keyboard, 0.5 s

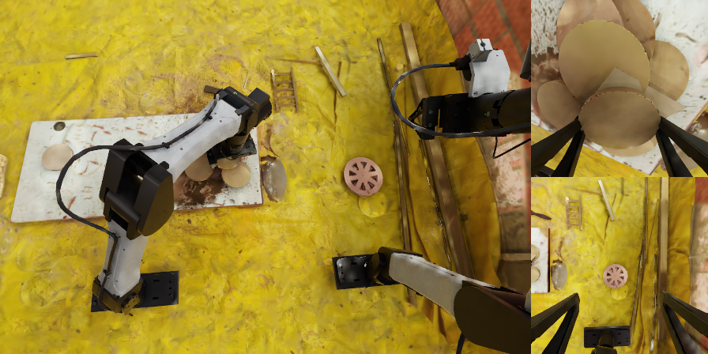R 334 405 244, -2 89 46, 100 -2 8, 98. L -93 675 276, -25 97 1, 91 23 34, 84. Camera 719, 2 95 30, 100 -2 0

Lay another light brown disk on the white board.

L> a19 r49 s4 q2 l1 x7
